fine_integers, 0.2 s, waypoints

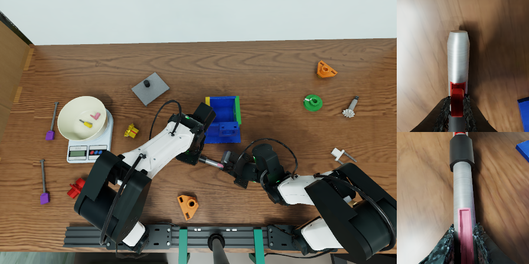R 221 -24 14, 27 75 -60, 94 -35 -1, 16. L 262 85 41, -1 1 -100, 94 -34 -1, 8. Camera 68 33 799, 34 4 -94, 0 -100 -4
22122,-2401,1376,-19931,-13739,-9851,1584,26182,8526,4051,-25612,-17991,-10,791

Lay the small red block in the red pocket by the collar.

22229,-2245,1563,-19884,-13759,-9862,0,26190,8513,3284,-25513,-17921,27,0
